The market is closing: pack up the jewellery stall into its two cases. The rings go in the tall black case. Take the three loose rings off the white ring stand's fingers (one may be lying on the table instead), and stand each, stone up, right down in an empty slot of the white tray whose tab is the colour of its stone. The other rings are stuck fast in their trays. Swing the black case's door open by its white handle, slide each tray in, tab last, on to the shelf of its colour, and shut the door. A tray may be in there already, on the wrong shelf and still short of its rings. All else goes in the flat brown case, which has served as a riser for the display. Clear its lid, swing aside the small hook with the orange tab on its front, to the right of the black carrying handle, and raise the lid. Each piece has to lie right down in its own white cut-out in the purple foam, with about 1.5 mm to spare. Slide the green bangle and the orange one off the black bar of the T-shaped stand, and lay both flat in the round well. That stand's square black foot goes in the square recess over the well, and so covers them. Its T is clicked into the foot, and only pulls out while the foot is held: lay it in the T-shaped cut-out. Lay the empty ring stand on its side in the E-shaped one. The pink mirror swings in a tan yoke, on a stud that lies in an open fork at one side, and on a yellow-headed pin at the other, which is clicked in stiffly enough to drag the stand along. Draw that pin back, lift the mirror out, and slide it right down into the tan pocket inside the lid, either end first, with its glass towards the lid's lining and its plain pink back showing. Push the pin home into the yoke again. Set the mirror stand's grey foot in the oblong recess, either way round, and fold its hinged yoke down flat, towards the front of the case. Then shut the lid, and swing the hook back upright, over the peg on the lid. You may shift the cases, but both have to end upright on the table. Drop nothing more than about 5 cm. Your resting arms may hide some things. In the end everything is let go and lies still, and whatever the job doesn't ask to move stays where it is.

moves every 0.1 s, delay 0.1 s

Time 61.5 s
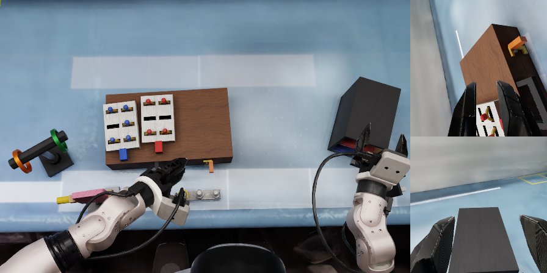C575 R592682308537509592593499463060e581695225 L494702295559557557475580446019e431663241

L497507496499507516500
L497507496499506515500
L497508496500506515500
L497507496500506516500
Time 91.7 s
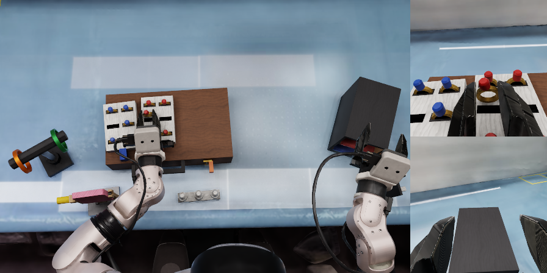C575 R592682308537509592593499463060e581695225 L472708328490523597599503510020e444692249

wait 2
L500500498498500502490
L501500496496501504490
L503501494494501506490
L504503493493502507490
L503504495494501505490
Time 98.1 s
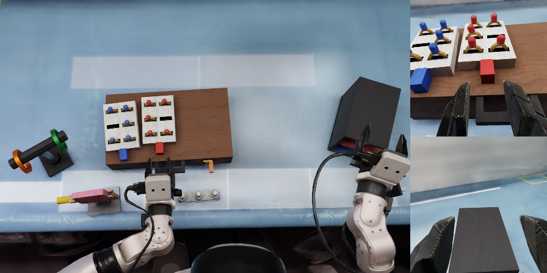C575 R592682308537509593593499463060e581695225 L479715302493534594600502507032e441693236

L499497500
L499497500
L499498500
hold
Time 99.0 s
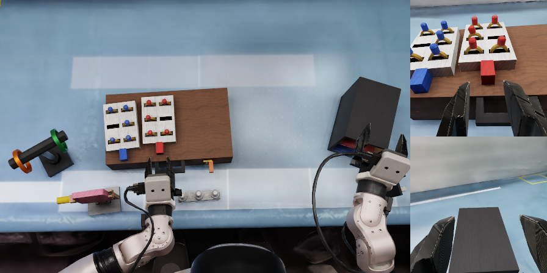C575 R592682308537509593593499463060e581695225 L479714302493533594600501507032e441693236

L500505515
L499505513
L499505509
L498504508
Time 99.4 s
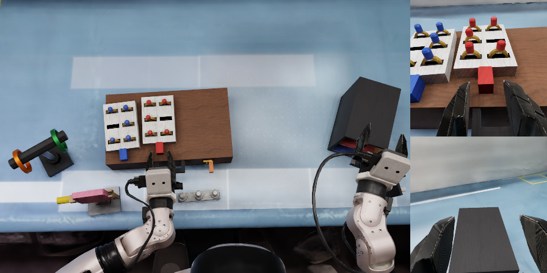C575 R592682308537509593593499463060e581695225 L479715306493533594600500507032e442694238

L499503509
L498503510
L498503510
L498503508
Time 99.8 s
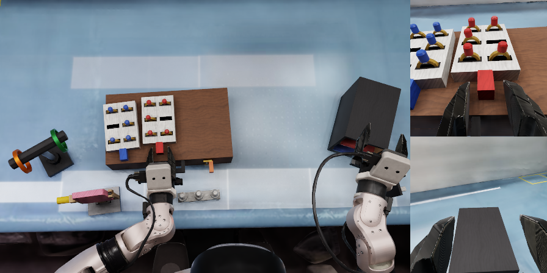C575 R592682308537509593593499463060e581695225 L479717308493533594600501507032e443695239

L499501505499500499468
L499500503499500499468
L499500502500500500481
L499499502500500500486
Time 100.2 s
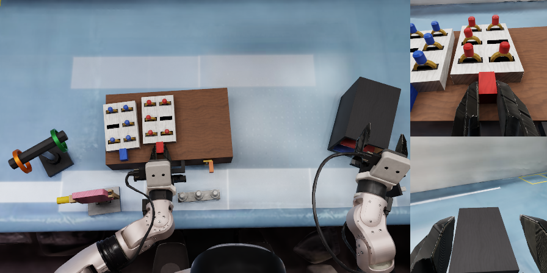C575 R592682308537509593593499463060e581695225 L479717309493534594600500507016e443695240

L499500502500500500485
L499500501500500500485
hold
hold
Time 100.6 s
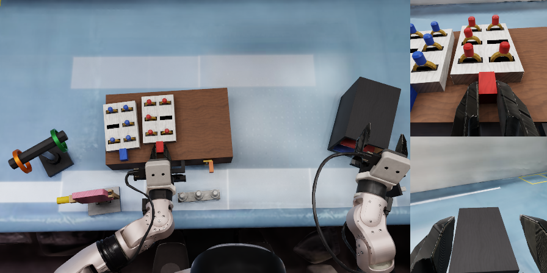C575 R592682308537509593593499463060e581695225 L479717310493534594600500507016e443695240

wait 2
L500490500
L500480500
L505478501
L509481503
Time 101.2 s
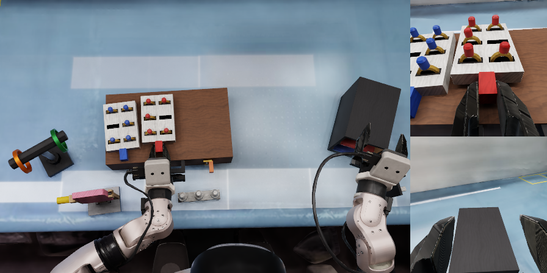C575 R592682308537509593593499463060e581695225 L479714310493535594600501507016e443694241

L519485504
L526486506501499499490
L535488507
L539494507500499500490
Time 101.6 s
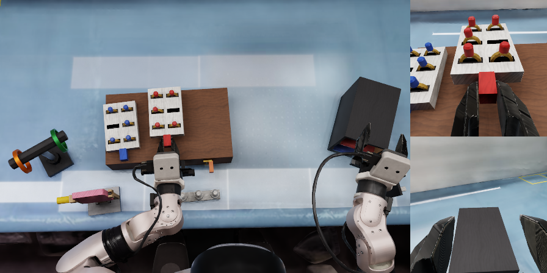C575 R592682308537509593593499463060e581695225 L487708312493533594600499507016e448697247

L526498504e529515513
L526502505500498502490e532515509
L525501508501497503490
L525500508502498502490
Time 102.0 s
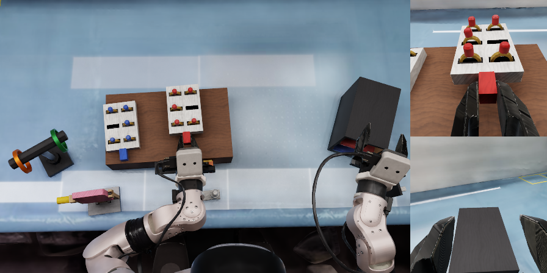C575 R592682308537509593593499463060e581695225 L496709313492535593600499509016e457701252

L522503506
L519505505e524508498
L521503505e526509497
L517501505
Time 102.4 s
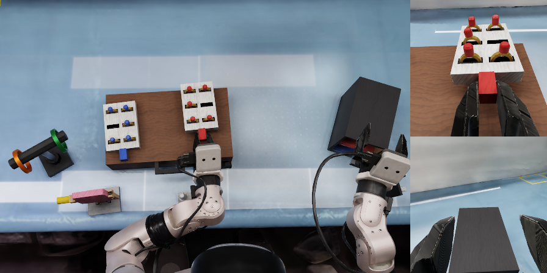C575 R592682308537509593593499463060e581695225 L504711315490535593600501510016e466704254

L511500505
L510499503
L510497502
L511497502e514504496
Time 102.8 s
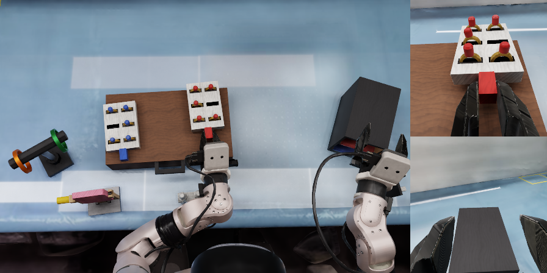C575 R592682308537509593593499463060e581695225 L506713317488535593599502512016e471705253

L512498502502500499490e515504494
L511498502
L509499503
L508498501
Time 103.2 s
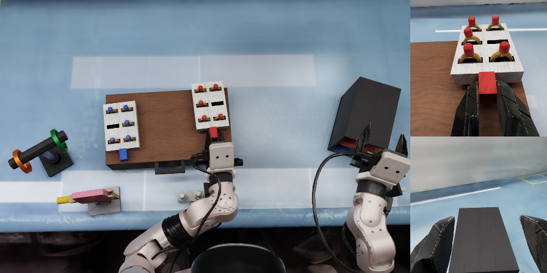C575 R592682308537509593593499463060e581695225 L509715317488536593599502512016e474706251

L508495500503501499490
L507493500503502499490
L507493500503502499490
L507493499503502499490
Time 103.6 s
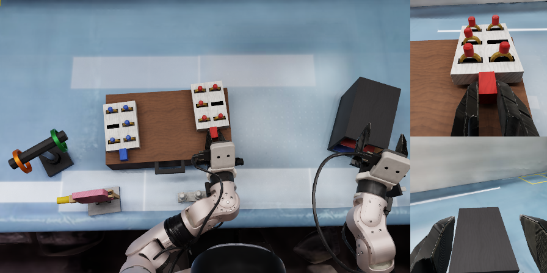C575 R592682308537509593593499463060e581695225 L509715318487535593599502513016e475706251

L506493499503501499490
L505494500
L504496500
L502498500
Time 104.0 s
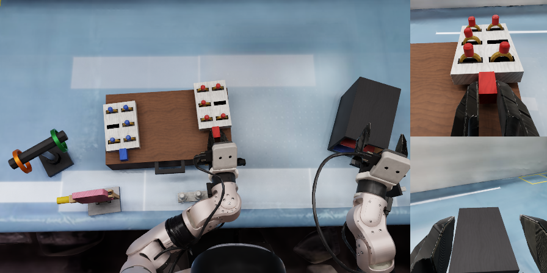C575 R592682308537509593593499463060e581695225 L510714317489534594599502512016e475706251

hold
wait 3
L500503499
L500506499
L499508498
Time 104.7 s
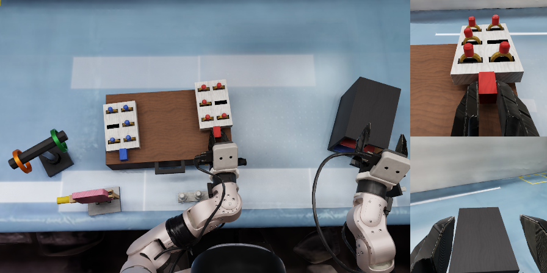C575 R592682308537509593593499463060e581695225 L511714317489533594599501512016e476706251

L499510499
L499511499
L499509500
L499506500499500501518
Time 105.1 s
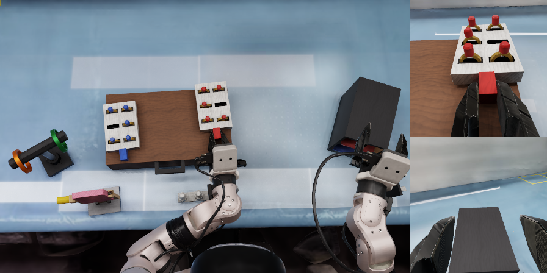C575 R592682308537509593593499463060e581695225 L511716317489533594599501512016e475707251

L499503500499500501518
L500503499499500501515e503502495
L500504499e503502494
L498504499
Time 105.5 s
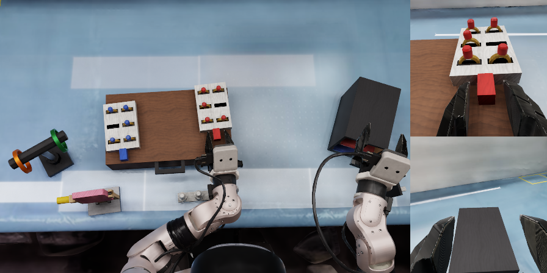C575 R592682308537509593593499463060e581695225 L511717317489532594599501511032e476707250

L498503500
L499503499
L499503499
L500502499
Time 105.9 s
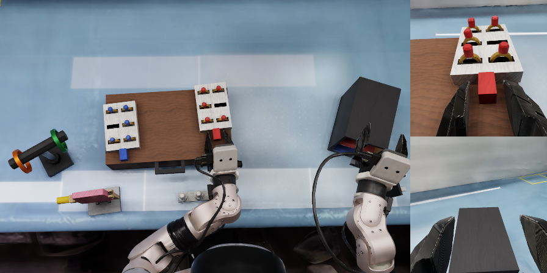C575 R592682308537509593593499463060e581695225 L511717317489533594599501512032e476707249

hold
hold
L501494487
L502486475
L494477475500500499500
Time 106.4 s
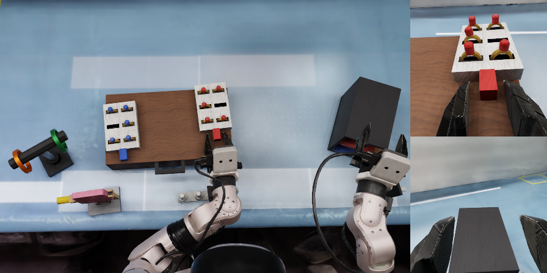C575 R592682308537509593593499463060e581695225 L511717315488533594599502512033e476707248

L483471483500498499500
L471475496499497499500e495502492
L466481506498496499500e497502493
L461484512498494499500
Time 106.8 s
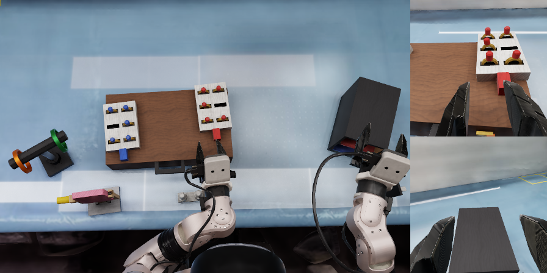C575 R592682308537509593593499463060e581695225 L503708310485535592599501516033e473708246

L472488510500496500500
L473490508499497499500
L469490508498496499500e496499502
L463488510498495498500e497499504
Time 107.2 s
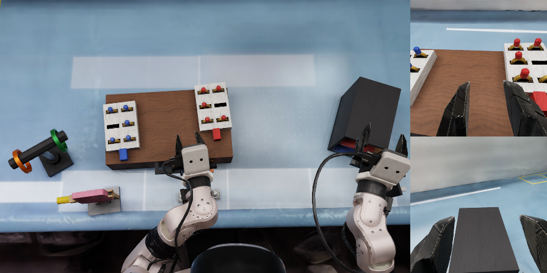C575 R592682308537509593593499463060e581695225 L493705313480536591598501521033e472708245

L472491507499496499500
L472492505499497499500
L468491505499497499500
L461489506498496499500
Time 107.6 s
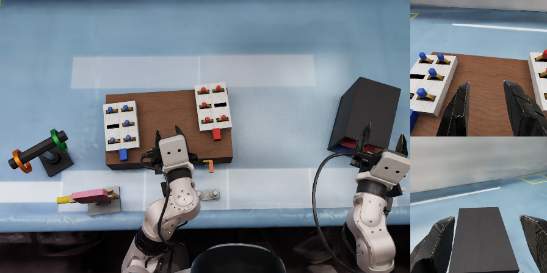C575 R592682308537509593593499463060e581695225 L482702316475539589596500527033e471708246

L473492505499497499500e496497506
L473493503499497499500e497498504
L468494501499496499500
L459492501498495499500
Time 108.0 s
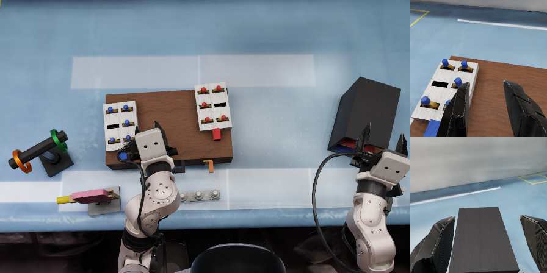C575 R592682308537509593593499463060e581695225 L471700317471541587595500531033e468707248

L472494501499497499500
L472495501499497499500
L468497499499496499500
L471497499499496499500
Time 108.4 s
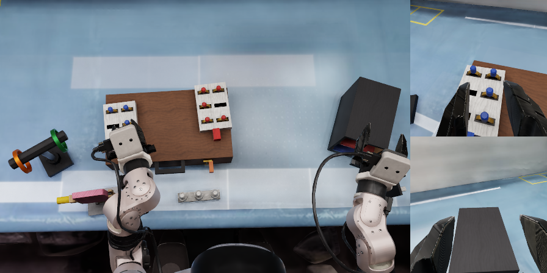C575 R592682308537509593593499463060e581695225 L459698317466542584593500537033e464706249

L470498498498496498500
L470499496498496499500
L468498496498496499500e477492494
L479498498e481493494
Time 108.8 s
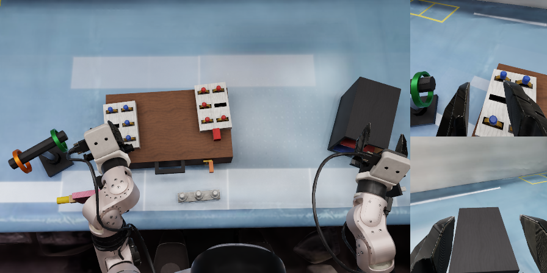C575 R592682308537509593593499463060e581695225 L448698316461545581590501543033e459704248

L483499498500499498500
L486501497500499498500
L484500496500498499500
L487499497
